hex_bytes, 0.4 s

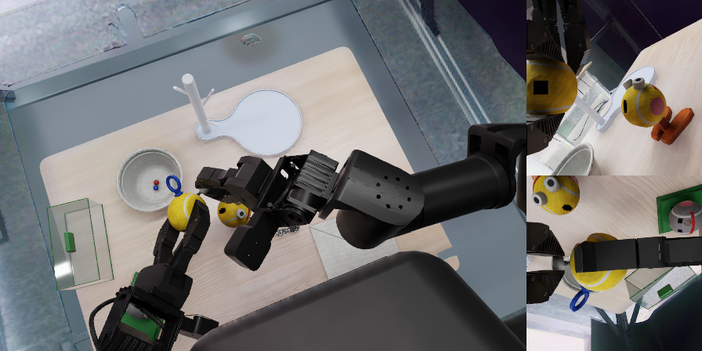R -102 710 164, -62 76 18, -63 -62 46, 17. L -132 712 118, 20 37 91, -73 67 -11, 56. Camera 904, 0 97 25, 100 0 0

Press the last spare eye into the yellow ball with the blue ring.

80B8007DF800800800FFF7FC7E58018177FC7FFA0F
